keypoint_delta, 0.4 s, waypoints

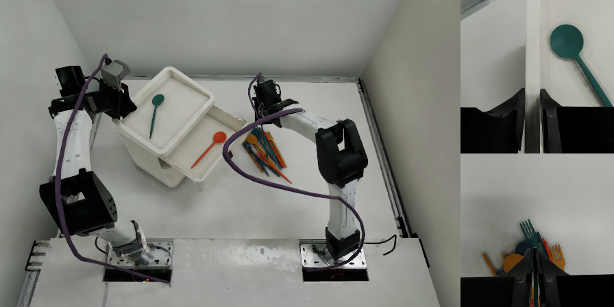R 133 872 661, -6 74 67, 100 1 8, 3. L -293 697 575, 48 52 70, 83 -2 -56, 16. Camera 964, 2 87 50, 100 -2 0

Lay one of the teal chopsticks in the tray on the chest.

R595382407563500502553499488 L500500500487500509513500492
